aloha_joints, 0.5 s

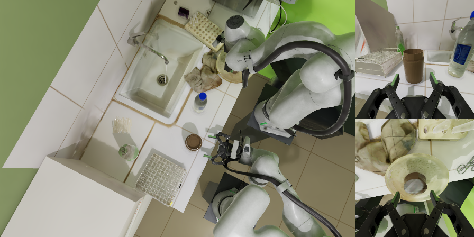R joints -7 -11 -21 -164 -11 138 -3, 255 -385 88, -25 6 -97, -23 -97 0, 91. L joints -13 -85 -139 -158 -27 136 -116, 219 41 64, 97 22 -5, 22 -98 0, 91. Camera 283 209 1526, 8 -15 -99, -90 -45 0
[-0.234, -1.479, -2.425, -2.763, -0.468, 2.370, -2.024, 1.00, -0.120, -0.195, -0.359, -2.858, -0.188, 2.414, -0.045, 1.00]

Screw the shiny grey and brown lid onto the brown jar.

[-0.234, -1.479, -2.425, -2.763, -0.469, 2.370, -2.023, 1.00, -0.109, -0.094, -0.367, -2.858, -0.161, 2.524, -0.068, 1.00]
